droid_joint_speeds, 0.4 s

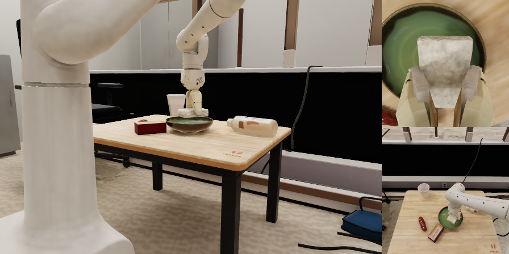R joints -15 47 61 85 -43 76 -93, 529 -80 87, 0 -1 -100, -56 -83 0, 67. Camera -415 -649 225, 84 51 -18, 52 -85 0

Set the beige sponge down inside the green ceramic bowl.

[0.07, 0.09, -0.02, -0.01, -0.08, -0.04, -0.04, 0.82]
